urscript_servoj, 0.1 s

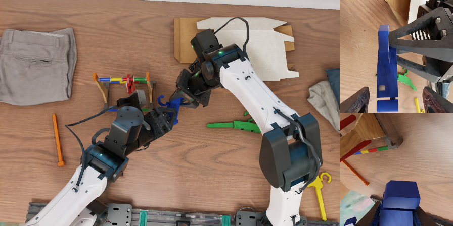R joints 29 121 99 -61 -38 49, 329 40 133, -20 58 -79, -38 -79 -48, 29. L joints -29 61 29 -1 14 -64, 271 61 165, 60 -59 -54, 16 -58 80, 51. Camera 48 39 921, 29 2 -96, 6 -100 0
servoj([0.5009, 2.1061, 1.7198, -1.0691, -0.6631, 0.8571]) # right
rq_move(177) # right
servoj([-0.5023, 1.0706, 0.4989, -0.0123, 0.2455, -1.1185]) # left
rq_move(117) # left

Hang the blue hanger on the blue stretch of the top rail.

rq_move(223) # right
servoj([-0.5230, 1.1480, 0.5003, 0.0429, 0.2239, -1.1398]) # left
rq_move(114) # left
